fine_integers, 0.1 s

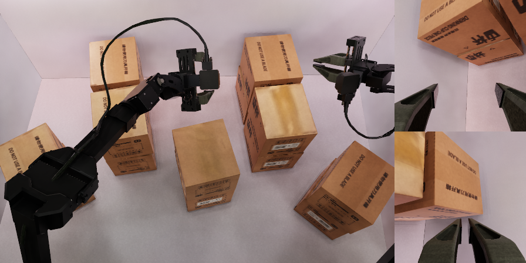R 549 -304 281, 58 68 -44, 58 3 81, 6. L 531 -27 243, 52 -61 -60, -79 -7 -60, 69. Camera 11 1 985, 44 0 -90, 0 -100 0
54928,-30443,28121,13758,21494,15703,629,53098,-2732,24324,18253,-21338,13979,6879

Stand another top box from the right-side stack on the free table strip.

59191,-31353,23157,14380,22767,15983,584,56558,-6167,22264,17887,-21592,14880,6880
